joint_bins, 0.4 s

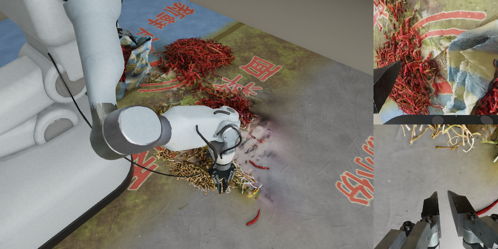R joints -99 41 40 91 -36 -23 -62, 145 -552 81, -8 -16 -98, 88 -47 1, 14. L joints 45 -17 31 -108 30 -3 23, 379 218 202, 39 -43 -81, -65 49 -58, 101. Camera -344 -845 990, 51 48 -72, 69 -73 0

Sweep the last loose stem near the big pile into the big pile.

92 195 159 142 66 194 143 36 128 128 128 128 128 128 128 255
